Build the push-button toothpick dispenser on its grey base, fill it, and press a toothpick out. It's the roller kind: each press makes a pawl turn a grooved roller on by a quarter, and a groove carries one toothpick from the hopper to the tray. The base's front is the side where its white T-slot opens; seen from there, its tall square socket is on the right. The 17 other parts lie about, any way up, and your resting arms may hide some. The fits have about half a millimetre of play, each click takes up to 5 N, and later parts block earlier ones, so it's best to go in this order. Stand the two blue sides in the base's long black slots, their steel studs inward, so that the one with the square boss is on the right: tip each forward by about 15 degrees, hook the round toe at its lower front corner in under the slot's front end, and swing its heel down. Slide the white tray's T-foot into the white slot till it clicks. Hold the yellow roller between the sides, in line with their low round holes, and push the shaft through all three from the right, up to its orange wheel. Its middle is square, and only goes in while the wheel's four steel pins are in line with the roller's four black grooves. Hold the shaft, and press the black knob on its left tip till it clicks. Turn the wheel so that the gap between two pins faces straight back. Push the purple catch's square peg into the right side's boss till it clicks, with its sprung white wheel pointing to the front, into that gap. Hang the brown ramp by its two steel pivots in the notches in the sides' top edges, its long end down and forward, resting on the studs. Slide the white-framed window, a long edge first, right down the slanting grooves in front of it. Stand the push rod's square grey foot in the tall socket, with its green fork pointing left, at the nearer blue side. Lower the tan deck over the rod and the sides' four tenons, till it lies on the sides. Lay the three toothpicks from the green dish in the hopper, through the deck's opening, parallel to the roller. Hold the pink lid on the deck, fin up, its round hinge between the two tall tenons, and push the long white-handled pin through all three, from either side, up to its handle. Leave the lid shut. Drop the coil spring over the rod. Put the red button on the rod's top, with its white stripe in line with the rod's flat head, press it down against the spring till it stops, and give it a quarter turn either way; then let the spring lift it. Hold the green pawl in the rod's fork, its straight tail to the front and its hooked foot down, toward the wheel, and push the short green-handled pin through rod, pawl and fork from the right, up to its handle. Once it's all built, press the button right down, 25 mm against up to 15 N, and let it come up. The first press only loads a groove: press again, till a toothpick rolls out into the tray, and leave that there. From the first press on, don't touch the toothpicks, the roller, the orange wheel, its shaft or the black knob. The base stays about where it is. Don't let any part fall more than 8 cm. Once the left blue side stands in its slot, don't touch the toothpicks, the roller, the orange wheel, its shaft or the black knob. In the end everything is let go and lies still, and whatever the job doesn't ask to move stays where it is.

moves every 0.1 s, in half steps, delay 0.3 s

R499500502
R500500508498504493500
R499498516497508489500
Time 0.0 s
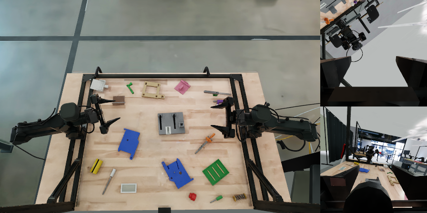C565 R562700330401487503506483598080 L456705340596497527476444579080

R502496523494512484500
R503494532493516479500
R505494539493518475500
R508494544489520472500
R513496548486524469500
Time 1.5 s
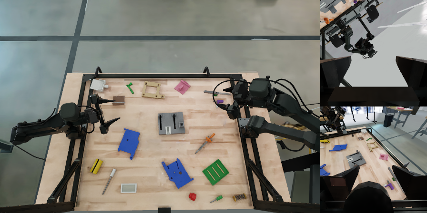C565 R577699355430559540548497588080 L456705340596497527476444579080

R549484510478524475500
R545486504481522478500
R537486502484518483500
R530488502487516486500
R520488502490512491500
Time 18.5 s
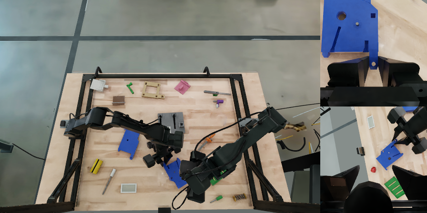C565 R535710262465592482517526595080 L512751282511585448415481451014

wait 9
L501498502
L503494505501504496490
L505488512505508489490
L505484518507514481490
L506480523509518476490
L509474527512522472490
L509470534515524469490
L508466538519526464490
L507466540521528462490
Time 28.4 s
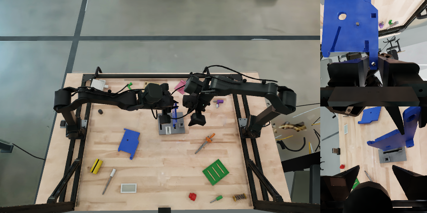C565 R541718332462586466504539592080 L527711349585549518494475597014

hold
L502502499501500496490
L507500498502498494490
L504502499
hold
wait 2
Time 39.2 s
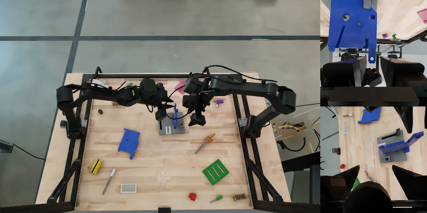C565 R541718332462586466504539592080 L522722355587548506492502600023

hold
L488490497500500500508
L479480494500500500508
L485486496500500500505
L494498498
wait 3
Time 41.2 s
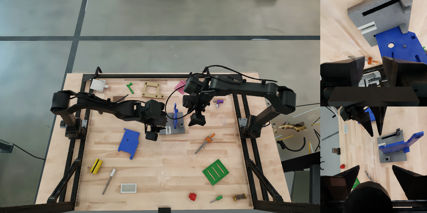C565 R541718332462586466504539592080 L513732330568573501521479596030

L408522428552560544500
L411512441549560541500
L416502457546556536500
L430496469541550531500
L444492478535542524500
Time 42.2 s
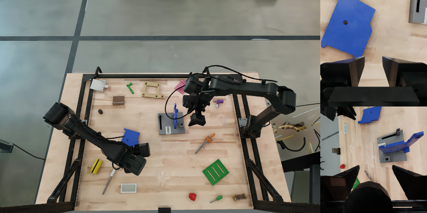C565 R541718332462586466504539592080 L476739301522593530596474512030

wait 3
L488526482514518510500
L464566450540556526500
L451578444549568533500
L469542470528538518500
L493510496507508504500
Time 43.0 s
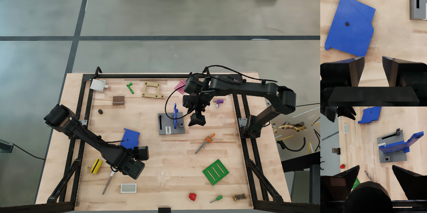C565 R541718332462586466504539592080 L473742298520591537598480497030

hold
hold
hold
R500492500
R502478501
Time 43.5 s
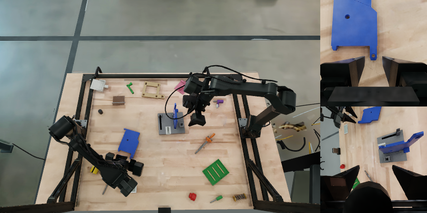C565 R541718332462586466504539592080 L468750292520586547596493471030

R502474501
R500484500
hold
hold
hold
hold
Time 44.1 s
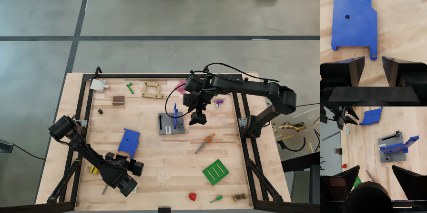C565 R541714332462586466504539592080 L468750292520586547596493471030

R490498499499500502500
R455494498500494508500
R412492494502486513500
R377492488505480520500
R357498478504476524500
R349504469503476526500
R357512461503476526500
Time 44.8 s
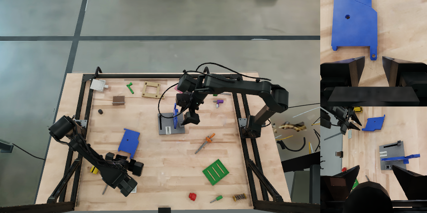C565 R529713332459584464497538592080 L468750292520586547596493471030

R376518460502478523500
R404520464501482519500
R443514475501488513500
R478506490501496504500
R494500498
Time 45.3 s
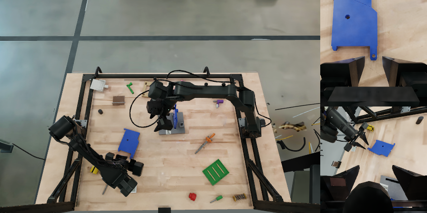C565 R495718324450575457471533590080 L468750292520586547596493471030

hold
hold
hold
hold
hold
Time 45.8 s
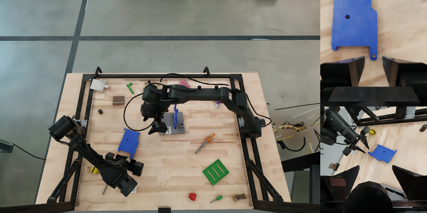C565 R490719322449573455467531589080 L468750292520586547596493471030

L503508505
L507516512
L507514512
L504512509
L503512505
L502512507
L505508505
L503508505
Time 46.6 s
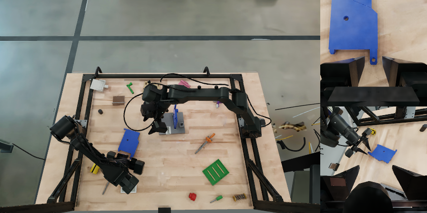C565 R490719322449573455467531589080 L469752295520586547596493471030

L503508505
L503510505
L503508505
L499504502
hold
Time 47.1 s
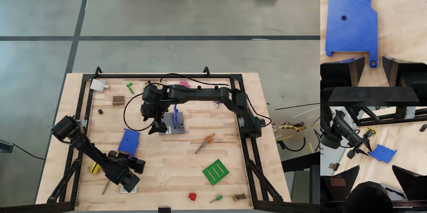C565 R490719322449573455467531589080 L470755296520586547596493471030

L500502500498500499469
L500502500498500499469
L500500500500500500481
L500500500500500500487
L502500501498500499486
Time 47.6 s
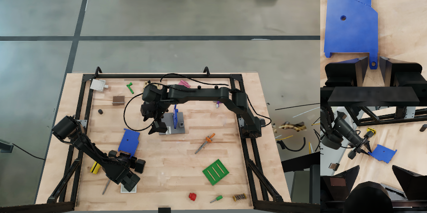C565 R490719322449573455467531589080 L470755296520586547596493471016

L500500500500500500486
hold
hold
hold
hold
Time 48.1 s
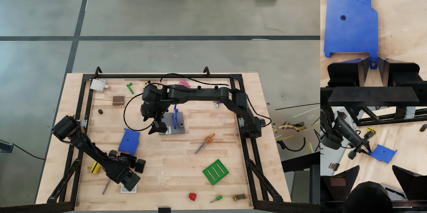C565 R490719322449573455467531589080 L470755296520586546596493471014

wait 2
R509494505499502498500 L500496500
R519488507497506495500 L500492500
R524482509495508495500 L502488501
R522482510495510495500 L502488501
R524484511497510495500 L502488499
R524484509497508495500 L501486498
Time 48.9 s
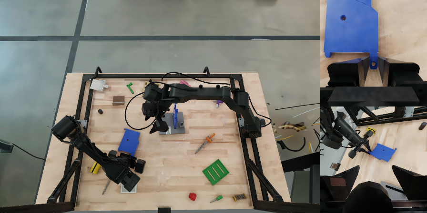C565 R492718323449574455469532589080 L470755296520586546595493471014

R519488507497506497500 L501488498
R519490507495508496500 L503484503497496497490
R521492508493508494500 L506476508493492494490
R524490509494510492500 L507472510491490493490
R524490509496510493500 L508472509491490493490
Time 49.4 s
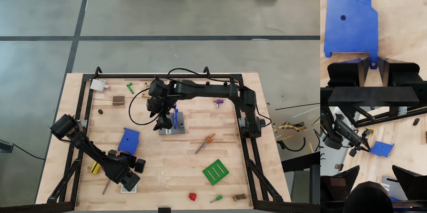C565 R497713325449575457477536590080 L470752296520586546596493471014

R525492507496510493500 L507472510493490494490
R521492508495510495500 L506476508493492494490
R523492507493510494500 L508478509493490494490
R527494508494512492500 L509478511491488493490
R528494510494512492500 L511476513490486491490
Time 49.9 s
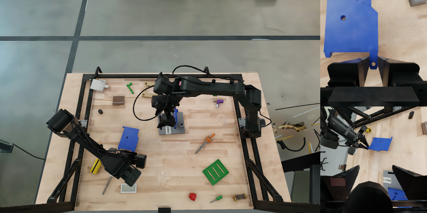C565 R503711327450576459488541590080 L472746299521588543597486480014

R529494508492512491500 L509478513490486491490
R523494507494512492500 L507482510493490494490
R523496507494512492500 L509482511491488493490
R527496508494512492500 L509480511490488491490
R531498509492514491500 L511478513490486491490
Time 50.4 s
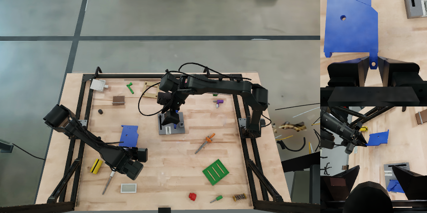C565 R509709329451577460500546589080 L474740302522590539598480492014

R531498509492514491500 L511478513490486491490
R519498505495510495500 L507486510493490494490
R517504505495510495500 L509484513492488491490
R522514504494512492500 L511480513491486489490
R524518503493514490500 L512478516489484488490
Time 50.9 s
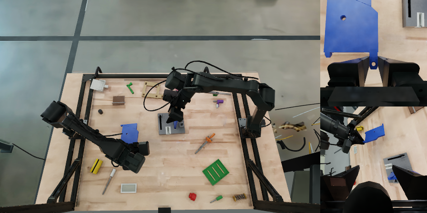C565 R516708331451578461513550585080 L476736305524591534596473504014

R520514502492512491500 L511482513490486491490
R512508501495508495500 L511480513490486491490
R504502501 L512478516489484488490
L513478518487484488490
L513482514491488489490
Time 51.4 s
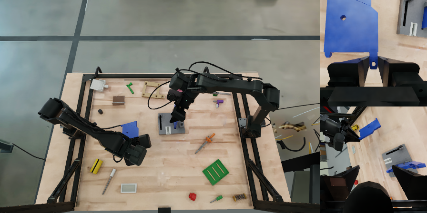C565 R520710332453580462524553582080 L478732307527591531593467516014

L510484515491486489490
L512480516489484488490
L513480520489484488490
L511482513491488489490
L511484513491488489490
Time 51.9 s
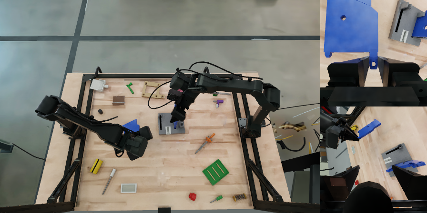C565 R521711332453580462526553581080 L481728312532591526586460532014

L512482516489486488490
L513480520489484488490
L510484515491486489490
L513484514491488489490
L513482518489486487490
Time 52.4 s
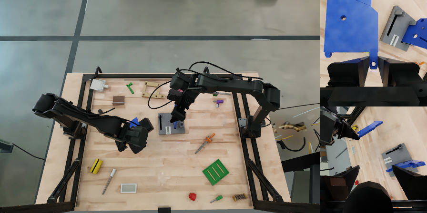C565 R521711332453580462526553581080 L484723316538590522577456546014

L515480521487484486490
L510486515491488489490
L511486513491490489490
L512484518489486487490
L515480521487484486490
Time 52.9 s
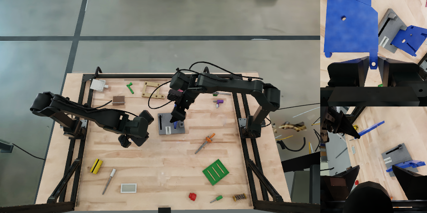C565 R521711332453580462526553581080 L487720320544588520567454558014

L512486516491488489490
L514486516491490487490
L513484518490488485490
L515482521490486485490
L510488515491488489490
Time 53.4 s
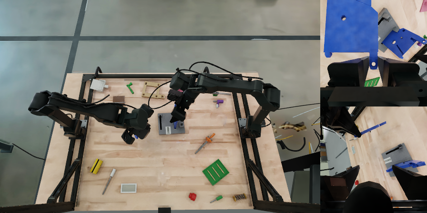C565 R521711332453580462526553581080 L490716324551584517554453570014

L512486516491488487490
L513484520490488485490
L516484523488488484490
L512488516491490487490
L512488516491490487490
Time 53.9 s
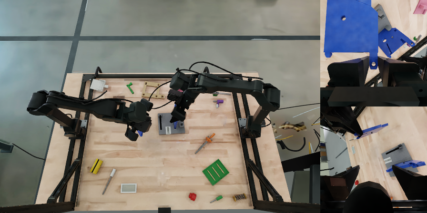C565 R521711332453580462526553581080 L494713329559579517540454579014

L513488518490488485490
L516486523488488482490
L513488518491490487490
L513490518491490487490
L515488521490490485490
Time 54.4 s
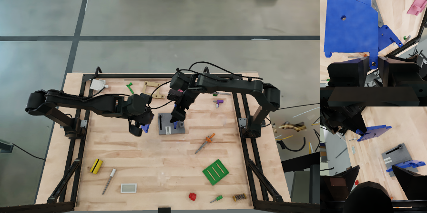C565 R521711332453580462526553581080 L497710333566574517528456586014

L514490523488490482490
L512490518490492485490
L512492516491492487490
L512492516493492488490
L512496516493494488490
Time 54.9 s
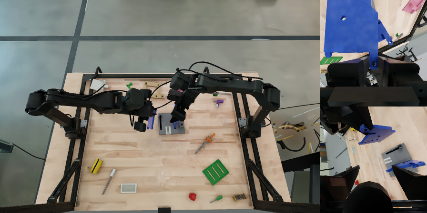C565 R521711332453580462526553581080 L501708339574565517513462592014

L511496513493494488490
L509496513495496490490
L509496513494496492490
L508500509496496493490
L506504508496496493490
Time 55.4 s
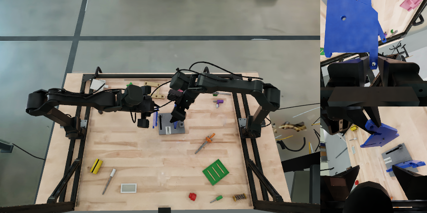C565 R521711332453580462526553581080 L504707342579558518504467594014

L506506508498498493490
L506504508497498495490
L505504505497498495490
L505502505497498495490
L507506506495498495490
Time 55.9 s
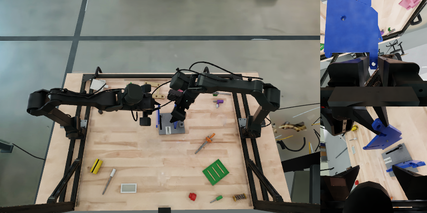C565 R521711332453580462526553581080 L505708345582554518499470595014

L506504508495498495490
L504504507498498493490
L504504507497496495490
L507504506497496495490
L505502505497498495490
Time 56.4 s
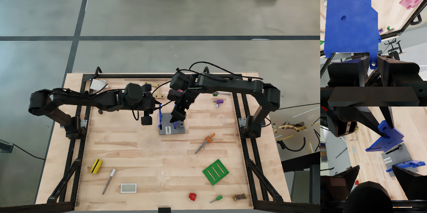C565 R521711332453580462526553581080 L507709346584551518496473596014

L503502503
L501500502
hold
hold
hold
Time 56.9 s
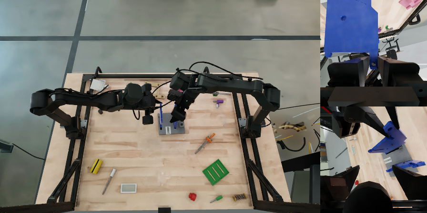C565 R521711332453580462526553581080 L508710348585549519493474596014

L499504498
L499510498501500498490
L499516498
L500512500
L500514500
L500512500
L498510499
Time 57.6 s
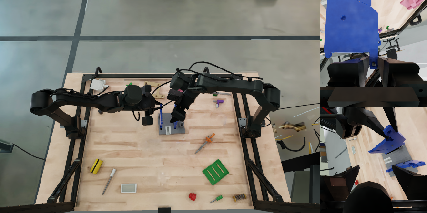C565 R521711332453580462526553581080 L508711347586548519493474596014

L500512500
L500510500
L500504500
hold
hold
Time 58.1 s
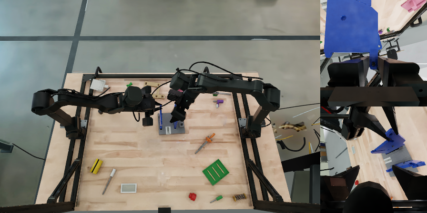C565 R521711332453580462526553581080 L507714347586548519493474596014

hold
L500502500
L500502500
L500506500
L498512499
L500512500
L500510500
L501510498
L501510498
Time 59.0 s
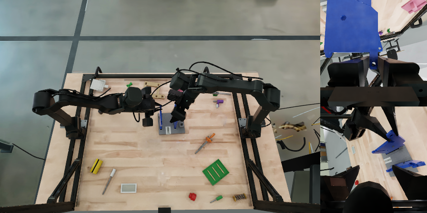C565 R521711332453580462526553581080 L507716347586548519493474596014

L500508500
hold
hold
hold
hold
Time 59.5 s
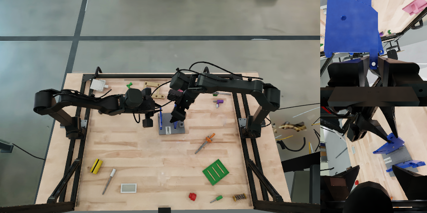C565 R521711332453580462526553581080 L507718347586548519493474596014

hold
L500506500
L500512500
L500508500
L501504496
L502500492
L502500492
L500500492
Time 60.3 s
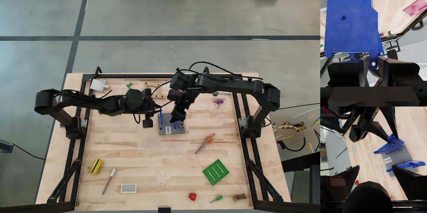C565 R521711332453580462526553581080 L507719347586548519493474596014

L501502488
L501502490
L500500494
hold
hold
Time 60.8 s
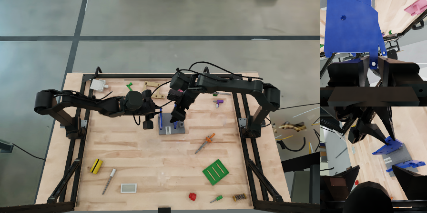C565 R521711332453580462526553581080 L508719345586548519493474596014

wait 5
L500502506494500498490
L499506510488500497490
L498508514486500498490
L500506515486500498490
L500508515488500499490
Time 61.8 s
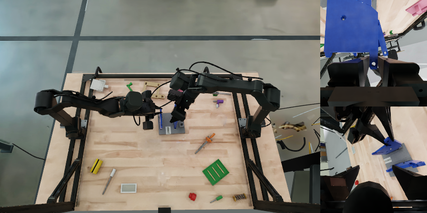C565 R521711332453580462526553581080 L508720345586548519493475597014

L499506516488500499490
L500508515486502498490
L502510515486502498490
L502506509492500500490
L500504508494500500490
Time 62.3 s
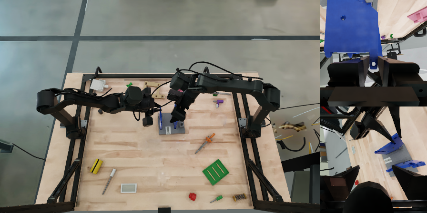C565 R521711332453580462526553581080 L507722349587548513492488599014

L500506508494500500490
L501506511492500498490
L501504504
L501504504496500499490
L501504504496500501490
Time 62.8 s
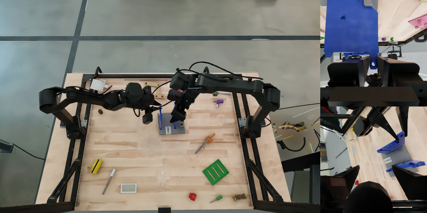C565 R521711332453580462526553581080 L507723351587549509492496600014

L500506506494500500490
L500504508494500500490
L500502506
hold
hold
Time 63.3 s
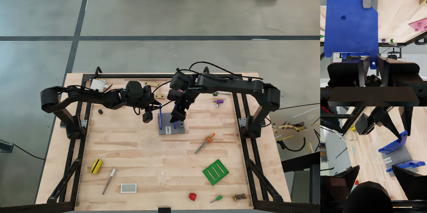C565 R521711332453580462526553581080 L507724353587549507492501600014

hold
L502500501500500500514
L500502500500500500510
L500502500500500500508
hold
hold
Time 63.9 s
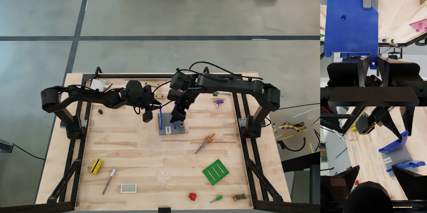C565 R521711332453580462526553581080 L507725353587549506493502600014

hold
L492492500
L484488499
L482492499
L486494498
L488496499
L488496499
